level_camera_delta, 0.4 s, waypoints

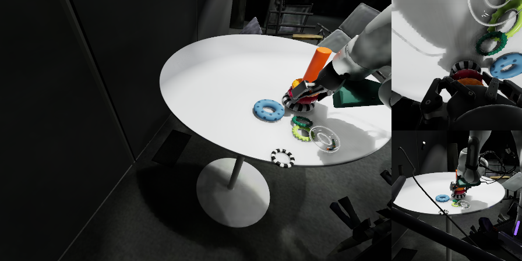R 369 387 506, -5 91 41, -99 1 -14, 87. Camera 423, 0 73 68, 100 -1 0

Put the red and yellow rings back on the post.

R502502501501503501486
